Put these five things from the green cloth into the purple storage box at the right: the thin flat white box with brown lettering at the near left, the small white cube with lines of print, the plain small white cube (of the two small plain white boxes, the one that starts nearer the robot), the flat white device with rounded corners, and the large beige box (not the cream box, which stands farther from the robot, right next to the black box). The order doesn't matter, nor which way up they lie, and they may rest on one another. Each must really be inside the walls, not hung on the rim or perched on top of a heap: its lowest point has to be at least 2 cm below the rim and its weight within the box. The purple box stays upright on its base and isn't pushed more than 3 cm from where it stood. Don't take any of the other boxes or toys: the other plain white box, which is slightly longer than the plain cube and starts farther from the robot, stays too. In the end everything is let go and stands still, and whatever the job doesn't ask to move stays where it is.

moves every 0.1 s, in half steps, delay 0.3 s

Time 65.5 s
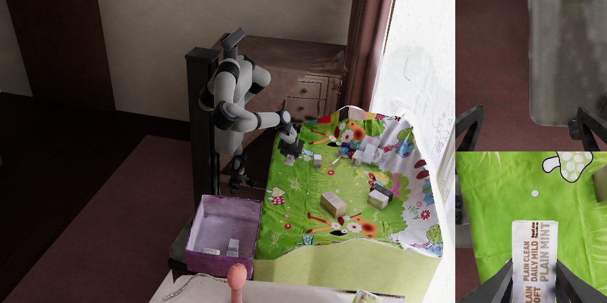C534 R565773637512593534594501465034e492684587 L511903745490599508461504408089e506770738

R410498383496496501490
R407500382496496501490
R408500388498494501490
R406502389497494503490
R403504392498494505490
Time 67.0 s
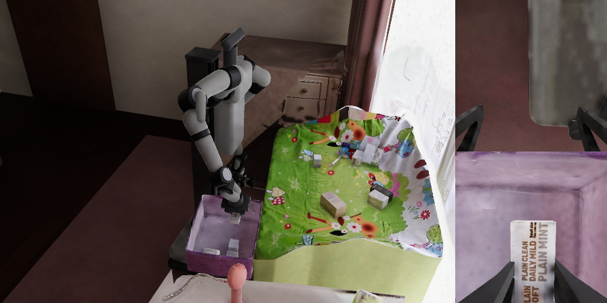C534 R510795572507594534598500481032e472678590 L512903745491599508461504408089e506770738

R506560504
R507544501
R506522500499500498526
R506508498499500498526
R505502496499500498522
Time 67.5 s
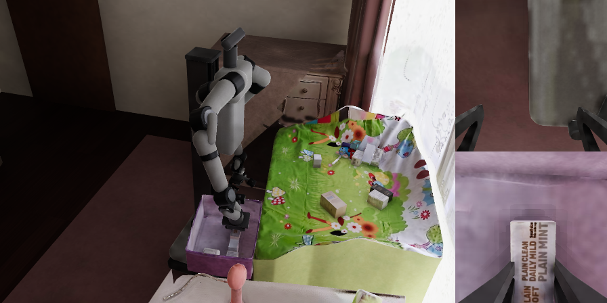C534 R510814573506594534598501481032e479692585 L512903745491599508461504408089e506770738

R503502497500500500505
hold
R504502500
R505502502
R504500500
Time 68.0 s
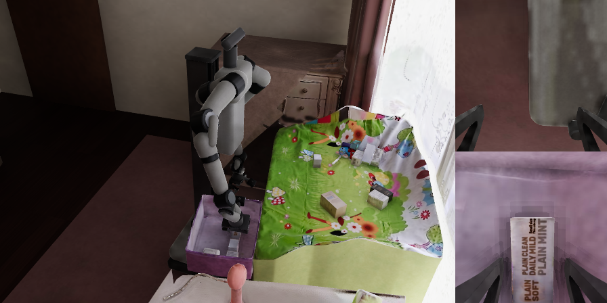C534 R510815572506594533598500481056e480694585 L512903745491599508461504408089e506770738

R504500500
R504500500
R504500500
R505502502
R503502501
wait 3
R502482499
R500464500
R499428498
R498404494
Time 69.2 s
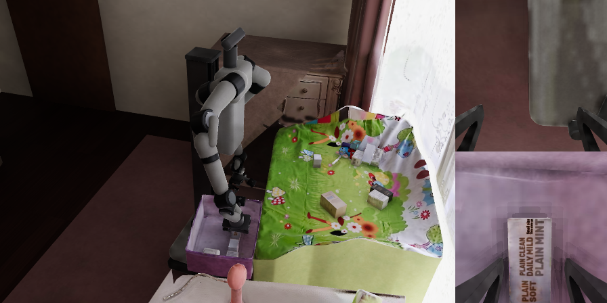C534 R510815572506594534598501481056e479691585 L512903745491599508461504408089e506770738

R499378492
R503362492
R533366495492496497500
R562380499488492496500
R604420506481482495507
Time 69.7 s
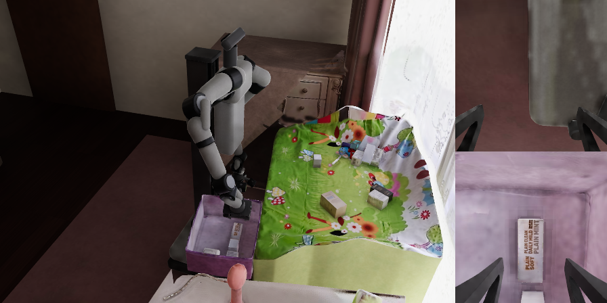C534 R511790573506594535598501482056e472678589 L512903745491599508461504408089e506770738

R631450503473474492507
R643476511472470494509
R645486517474470495506
R645488517474470495507
R645488517476470495505
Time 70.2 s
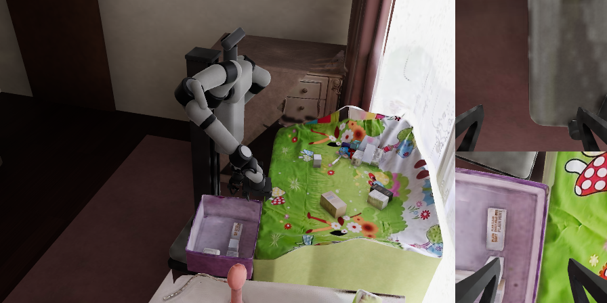C534 R535772573504598518600496498065e471671593 L512903745491599508461504408089e506770738

R645488517476470495508
R645488513474472495506e583558475
R644488515474472495508e586564483
R638500522477472496505
R616516525478472500507
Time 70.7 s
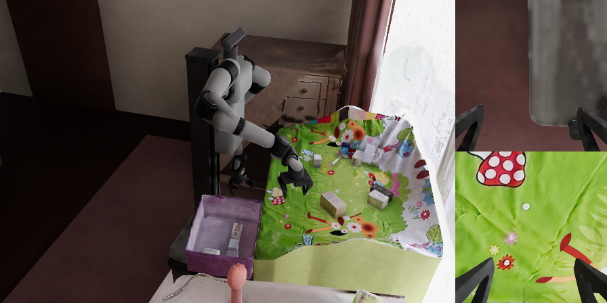C534 R572768575506600495596495526076e489681587 L512903745491599508461504408089e506770738

R614508521477472496505
R586512515486482497500
R555526514496494500500
R522522506
R503510503
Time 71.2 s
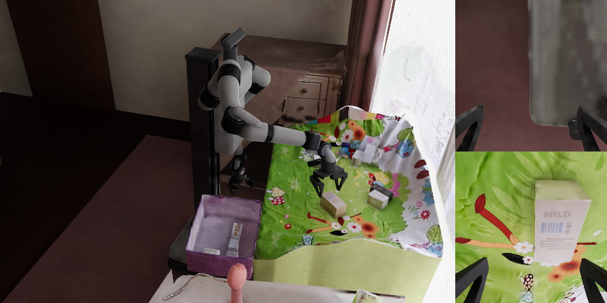C534 R602769578513597478588499548085e508693586 L511903745491599508461504408089e506770738

hold
R501498497
R500498496
R501496497
R501496497
R501496497
R500496496
R500496496
hold
R500506496499504498500
R499516492499508498500
R499528492500506500500
R497538497
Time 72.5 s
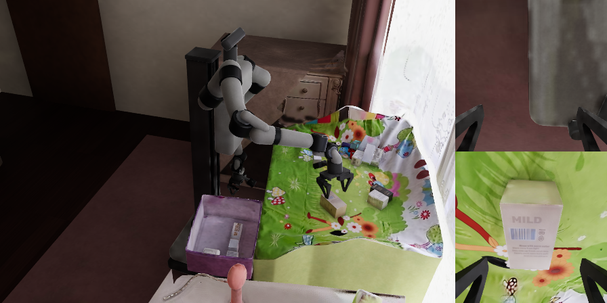C534 R605773579512597478588500547085e514697588 L511903745490599508461504408089e506770738

R500548500
R502552506
R500546506
R500536504
R501518504501502497469
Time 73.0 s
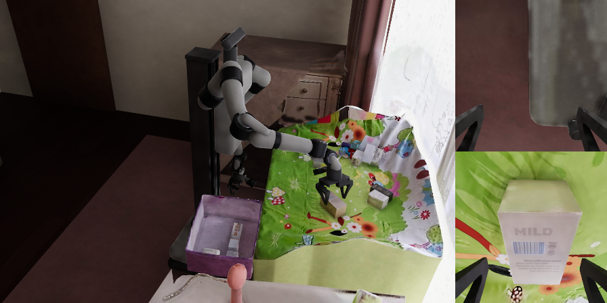C534 R605781577511597477589501545085e514700588 L511903745490599508461504408089e506770738

R501508502502502499469
R501504502500500500461
R501502502500500500479
R501502504500500500460
R501502504500500500460
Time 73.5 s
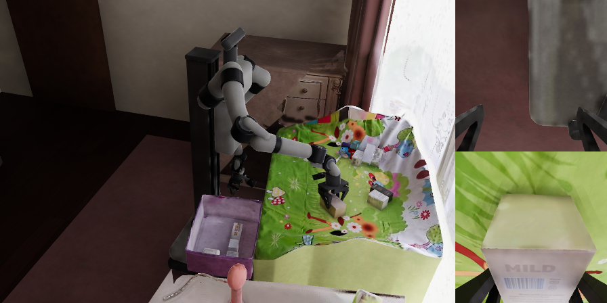C534 R604785577511597477590500544046e515703589 L511903745490599508461504408089e506770738

R501484504502500499460
R501464504502500499460
R501448504
R503436497
R503458497
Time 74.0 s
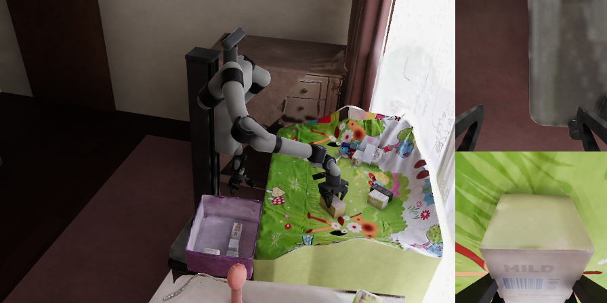C534 R604784578510597478590501544045e515702589 L511903745490599508461504408089e506770738

R504480499
R500496500
hold
hold
hold
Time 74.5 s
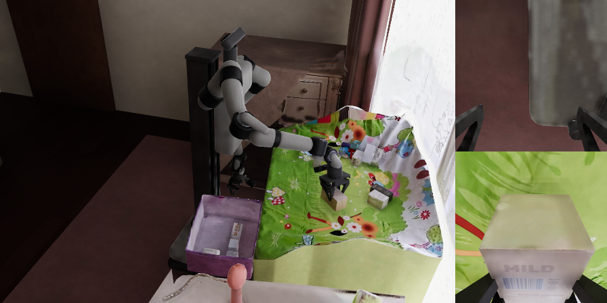C534 R605776577511597478590500544045e512698587 L511903745490599508461504408089e506770738

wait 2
R487498499
R475498497500504500490
R445500487500510500490
R422502484500514500490
R390498477498518501490
R371494470497522499490
R360492468497524499490
R358492464497526499490
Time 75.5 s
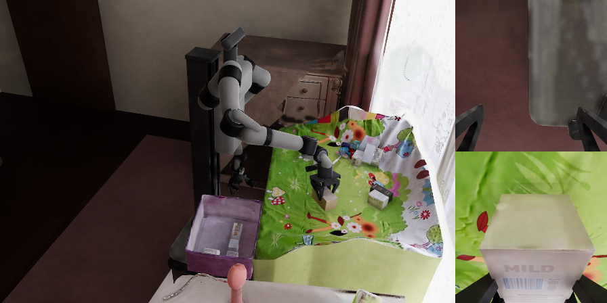C534 R589776577509597477593500537045e501691586 L511903745490599508461504408089e506770738

R358492469497524499490
R360492468497524499490
R359492470498524501490
R359492470497524499490
R360492472497524499490
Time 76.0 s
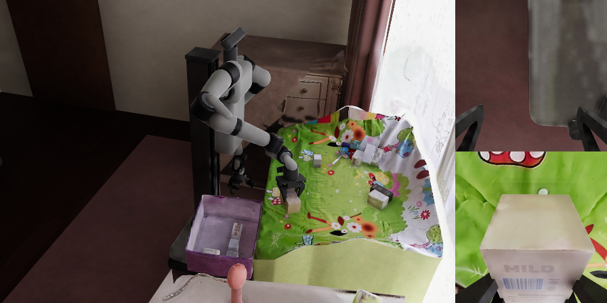C534 R553775571504597476598500518045e477676589 L511903745490599508461504408089e506770738

R357492471497524499490
R360490472497524499490
R358490475497524499490
R363506475498524501490
R365520475498526501490
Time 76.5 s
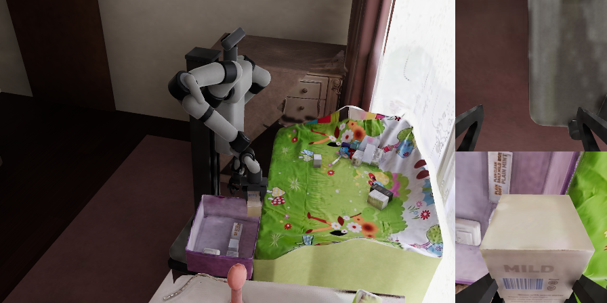C534 R517774566499597475600500497045e460664601 L511903745490599508461504408089e506770738

R399562480498516501490e520502485
R432598493501506502490e546528449
R470622506
R495624509
R501610513
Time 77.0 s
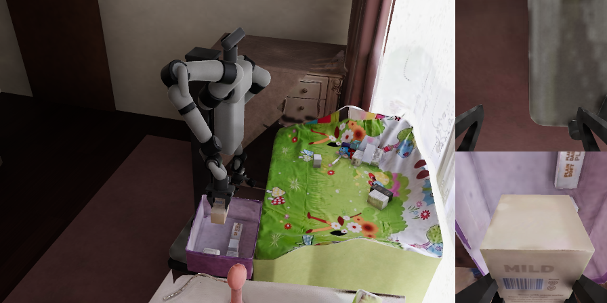C534 R489784560495596474598500480045e457662605 L512903745491599508461504408089e506770738

R497594514
R497566508
R495546504
R501522502500500500524
R501508497497500499524
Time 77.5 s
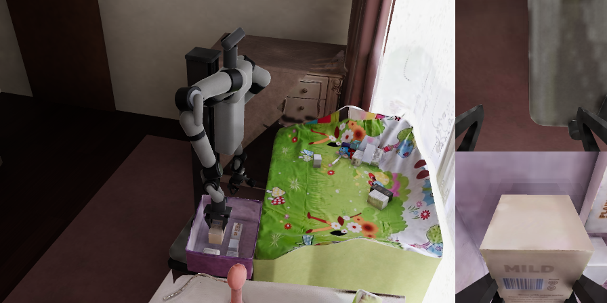C534 R489807561495597475598501481045e468676592 L512903745491599508461504408089e506770738

R502502495497500499520
hold
hold
hold
R500486500
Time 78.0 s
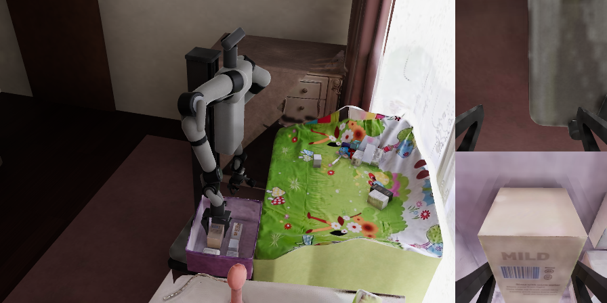C534 R489810561495597475598500481066e469678591 L512903745491599508461504408089e506770738

R500470500
R497444499
R499424496
R495402498510500498500
R493388499525500497500
R496374489528502495500
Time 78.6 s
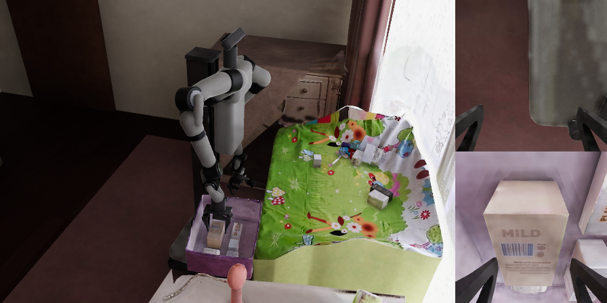C534 R490801562496597475598500481066e465672595 L512903745491599508461504408089e506770738

R498372486529502492500
R489390494528504495500
R489406494525504497500
R494432500520500496500
R497450497514500497500
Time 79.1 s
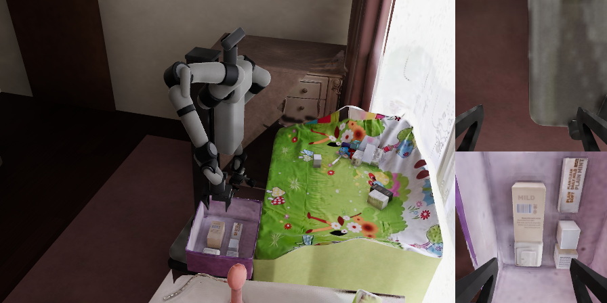C534 R490772563501600503598500481066e457658606 L512903745491599508461504408089e506770738

R496476500508500499500
R497492497
R496500501
hold
hold
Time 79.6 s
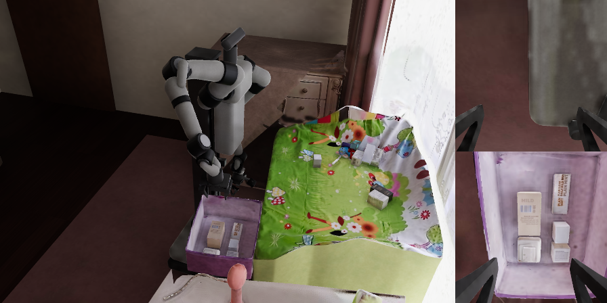C534 R490761562503599514598499481066e456656609 L512903745491599508461504408089e506770738

hold
hold
hold
hold
hold
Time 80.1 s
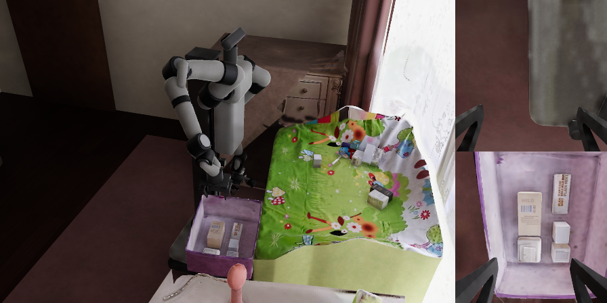C534 R490761562503599514598499482066e456656609 L512903745491599508461504408089e506770738

hold
hold
hold
hold
hold
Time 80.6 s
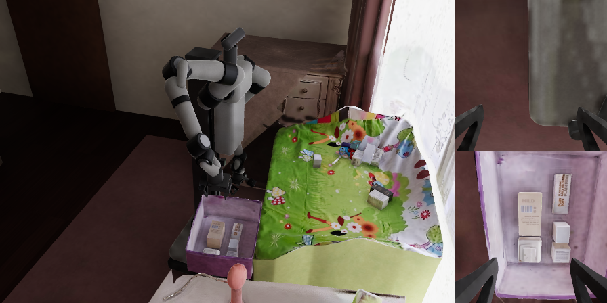C534 R490761562503599514598499482066e456656609 L512903745491599508461504408089e506770738

hold
hold
hold
hold
hold
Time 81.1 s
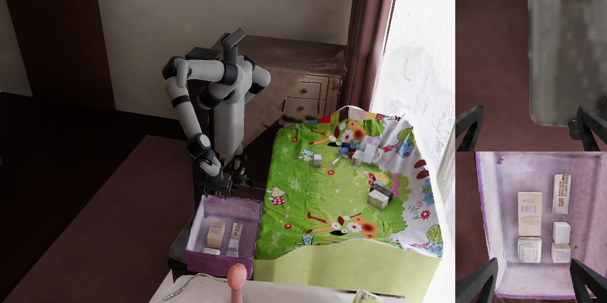C534 R490761562503599514598499482066e456656609 L512903745491599508461504408089e506770738

done
